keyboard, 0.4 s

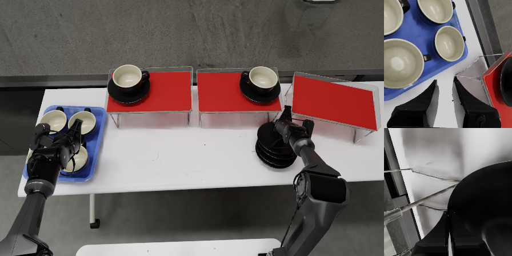R 373 872 510, 10 76 64, -13 65 -75, 0. L -346 752 370, -11 76 63, 39 -55 74, 18. Camera 936, 3 88 48, 100 -3 0

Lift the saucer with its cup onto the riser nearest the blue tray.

R> a1 f5 s7 k1 L> a34 f14 s24 k11 e4 j3 z7
